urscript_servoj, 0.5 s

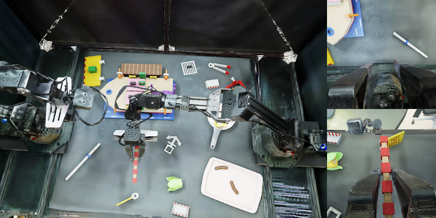R joints -8 50 -36 58 89 -108, -115 84 109, -86 -2 -51, -3 100 2, 15. L joints 0 -37 33 1 84 -1, 9 276 235, 0 -17 -99, -100 -1 0, 36. Camera -208 -18 899, 35 2 -94, 6 -100 0
servoj([-0.1444, 0.8734, -0.6262, 1.0178, 1.5492, -1.8870]) # right
rq_move(196) # right
servoj([-0.0061, -0.6531, 0.5716, 0.0102, 1.4612, -0.0237]) # left
rq_move(109) # left

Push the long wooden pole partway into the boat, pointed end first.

servoj([-0.1684, 0.9073, -0.6597, 1.0033, 1.5722, -1.8893]) # right
rq_move(255) # right
rq_move(107) # left
